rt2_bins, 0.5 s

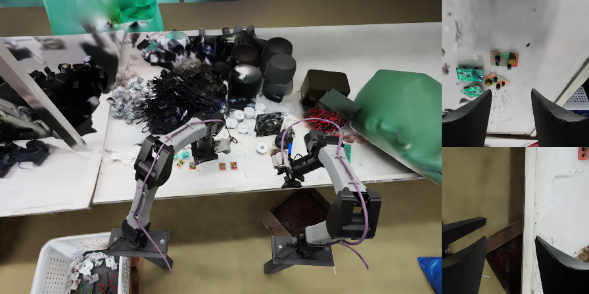R 221 -217 149, -11 68 -73, 99 16 0, 54. L 336 124 73, -2 6 -100, -97 -25 1, 45. Camera -173 14 1003, 53 0 -85, 4 -100 2

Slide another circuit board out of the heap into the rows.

0 129 128 128 128 127 128 96 129 127 114 138 134 123 124
